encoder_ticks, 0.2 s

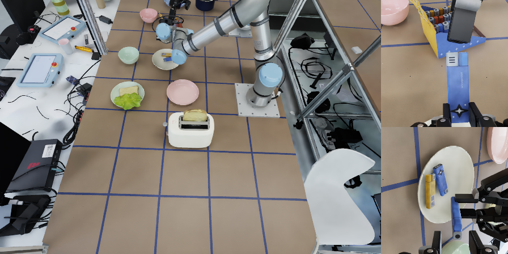R joints 88 -75 118 -152 -47 -169, 567 -75 173, 25 67 -69, -1 72 70, 34. L joints -95 -117 -105 -44 46 85, 573 1 120, 0 -70 -72, -100 2 -2, 24. Camera 456 1138 999, -4 -49 -87, -100 -1 5
3053,1193,3389,322,1513,126,34,966,720,859,1546,2572,3015,24

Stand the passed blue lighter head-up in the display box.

3054,1196,3388,316,1522,136,35,966,722,857,1547,2565,2992,0
